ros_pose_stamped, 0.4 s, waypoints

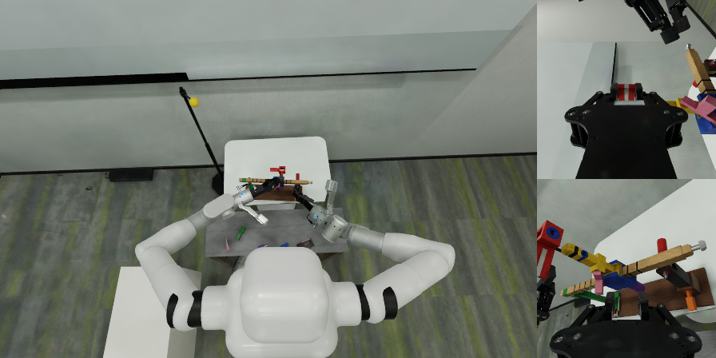R 421 -112 242, 74 40 -54, -5 -77 -64, 25. L 465 -30 305, 44 -90 0, 0 0 -100, 21. Camera 37 14 1368, 38 0 -93, -4 -100 -2
right_pose: {position: {x: 0.4208, y: -0.1123, z: 0.2425}, orientation: {x: -0.864, y: 0.159, z: -0.372, w: 0.300}}
right_gripper: {position: 0.0250}
left_pose: {position: {x: 0.4647, y: -0.0300, z: 0.3046}, orientation: {x: -0.158, y: 0.689, z: -0.689, w: 0.158}}
left_gripper: {position: 0.0211}

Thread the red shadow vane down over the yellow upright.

right_pose: {position: {x: 0.4209, y: -0.1123, z: 0.2425}, orientation: {x: -0.864, y: 0.159, z: -0.372, w: 0.301}}
right_gripper: {position: 0.0257}
left_pose: {position: {x: 0.4629, y: -0.0300, z: 0.3005}, orientation: {x: -0.159, y: 0.689, z: -0.689, w: 0.156}}
left_gripper: {position: 0.0000}
